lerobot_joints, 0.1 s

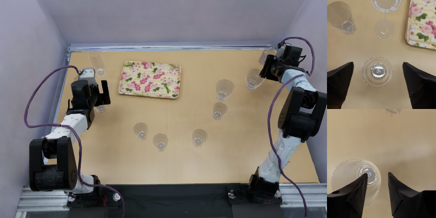R joints -18 116 86 -13 -11 1, 516 -439 93, 73 -4 -68, -19 -97 -15, 34. L joints 2 82 42 11 -1 0, 405 324 116, 87 5 -50, 6 -100 0, 83. Camera -160 36 972, 49 0 -87, -2 -100 -1
{"right_j1.pos": -18.5, "right_j2.pos": 116.5, "right_j3.pos": 86.5, "right_j4.pos": -12.8, "right_j5.pos": -11.4, "right_j6.pos": 1.1, "right_grip.pos": 41, "left_j1.pos": 2.2, "left_j2.pos": 81.9, "left_j3.pos": 41.8, "left_j4.pos": 11.0, "left_j5.pos": -0.6, "left_j6.pos": -0.2, "left_grip.pos": 100}

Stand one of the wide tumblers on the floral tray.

{"right_j1.pos": -18.1, "right_j2.pos": 116.3, "right_j3.pos": 84.3, "right_j4.pos": -11.4, "right_j5.pos": -11.6, "right_j6.pos": 1.4, "right_grip.pos": 41, "left_j1.pos": 2.2, "left_j2.pos": 81.9, "left_j3.pos": 41.8, "left_j4.pos": 11.0, "left_j5.pos": -0.6, "left_j6.pos": -0.2, "left_grip.pos": 100}
